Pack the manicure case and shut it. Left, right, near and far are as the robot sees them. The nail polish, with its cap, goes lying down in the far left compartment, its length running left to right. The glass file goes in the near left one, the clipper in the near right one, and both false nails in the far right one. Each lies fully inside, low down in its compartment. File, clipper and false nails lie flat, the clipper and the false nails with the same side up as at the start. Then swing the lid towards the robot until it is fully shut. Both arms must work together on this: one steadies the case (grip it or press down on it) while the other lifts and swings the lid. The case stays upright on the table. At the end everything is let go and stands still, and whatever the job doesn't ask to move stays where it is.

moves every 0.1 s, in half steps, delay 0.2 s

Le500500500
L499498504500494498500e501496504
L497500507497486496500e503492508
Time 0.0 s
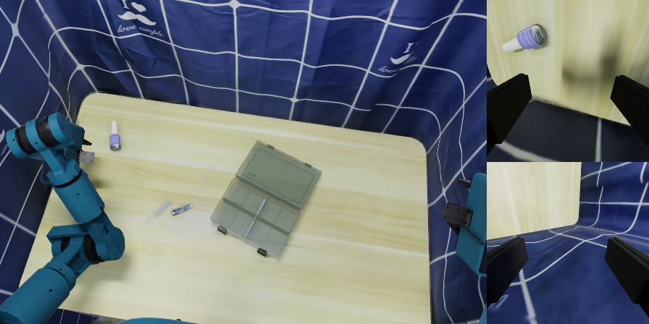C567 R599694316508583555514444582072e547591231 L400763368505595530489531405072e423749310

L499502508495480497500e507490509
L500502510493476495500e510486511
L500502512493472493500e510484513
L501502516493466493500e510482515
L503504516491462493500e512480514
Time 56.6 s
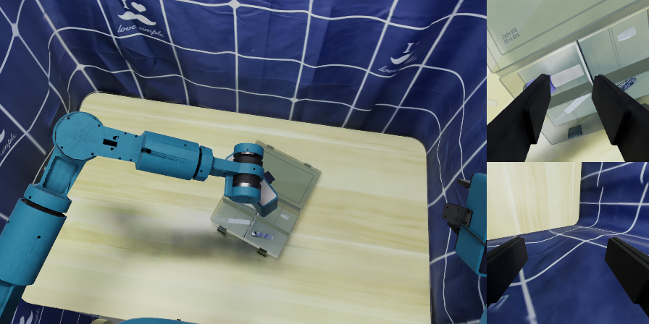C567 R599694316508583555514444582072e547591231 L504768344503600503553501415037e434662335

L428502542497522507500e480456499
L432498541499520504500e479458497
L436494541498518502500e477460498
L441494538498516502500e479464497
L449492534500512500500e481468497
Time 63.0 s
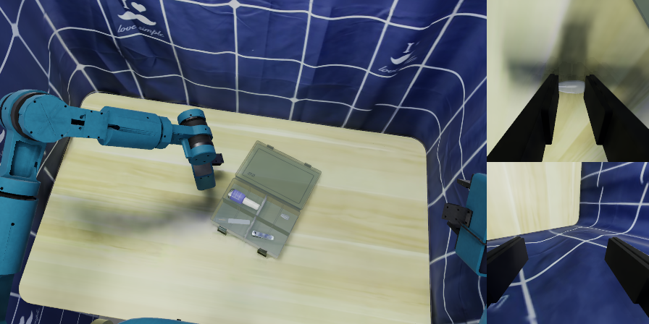C567 R599694316508583555514444582072e547591231 L475778362499600500525500403022e422655339

L500470500
L500470500
L500476502
L500476502
L500474500
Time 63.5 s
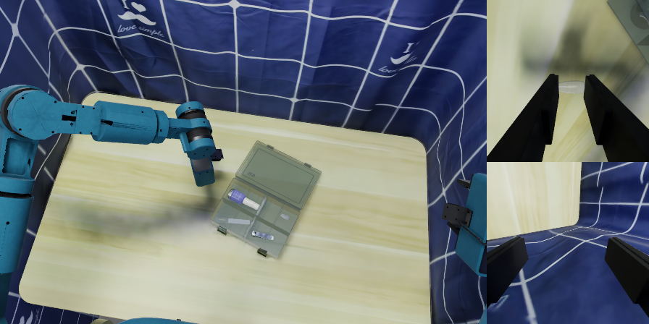C567 R599694316508583555514444582072e547591231 L475770362499600499525500403022e420650338

L500472502
L500472502
L500470500
L500470500
L502476502
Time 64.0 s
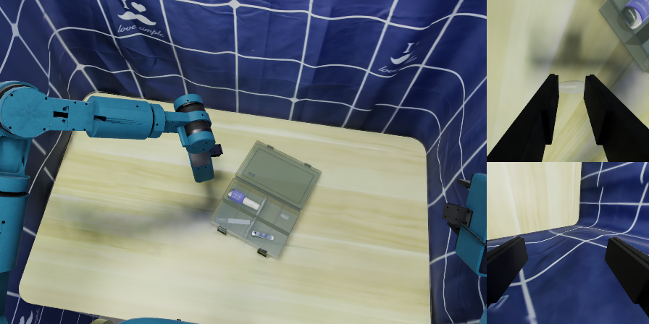C567 R599694316508583555514444582072e547591231 L475763362499600499525500403022e419647337

L502488502
hold
hold
hold
L500500498500504500500e498500500
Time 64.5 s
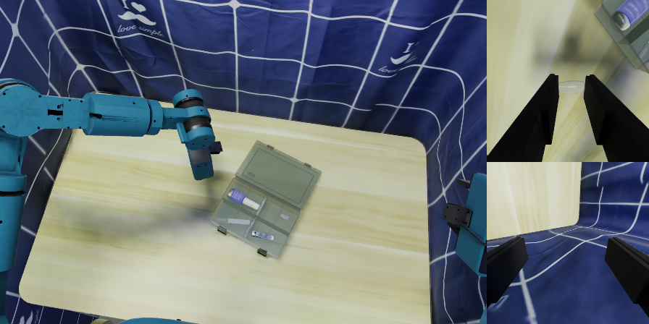C567 R599694316508583555514444582072e547591231 L475760362499600499525500403023e418645337

L503504495500512500500e500504502
L511506492500522502500e506510501
L516510485501532504500e511516502
L521512480503540504500e513520504
L525514478503550504500e515524504
L530516475501558504500e517528503
